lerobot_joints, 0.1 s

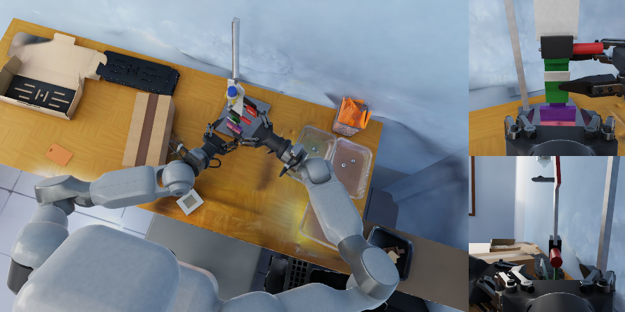R joints -7 36 -56 79 67 28 -38, 552 -37 171, 32 94 -6, 94 -32 7, 88. L joints 35 -60 33 -105 -48 21 -46, 546 -25 104, 88 -30 -36, -33 -94 -4, 77. Camera 123 -169 1282, 26 9 -96, 31 -95 0
{"right_j1.pos": -7.0, "right_j2.pos": 36.3, "right_j3.pos": -56.4, "right_j4.pos": 78.8, "right_j5.pos": 66.7, "right_j6.pos": 28.2, "right_j7.pos": -38.0, "right_grip.pos": 98, "left_j1.pos": 34.7, "left_j2.pos": -60.4, "left_j3.pos": 33.4, "left_j4.pos": -105.0, "left_j5.pos": -47.8, "left_j6.pos": 20.5, "left_j7.pos": -45.6, "left_grip.pos": 86}

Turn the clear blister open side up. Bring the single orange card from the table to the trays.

{"right_j1.pos": -7.4, "right_j2.pos": 31.8, "right_j3.pos": -56.5, "right_j4.pos": 80.8, "right_j5.pos": 67.5, "right_j6.pos": 28.5, "right_j7.pos": -39.9, "right_grip.pos": 100, "left_j1.pos": 36.6, "left_j2.pos": -56.8, "left_j3.pos": 32.8, "left_j4.pos": -110.9, "left_j5.pos": -49.1, "left_j6.pos": 22.4, "left_j7.pos": -47.2, "left_grip.pos": 87}
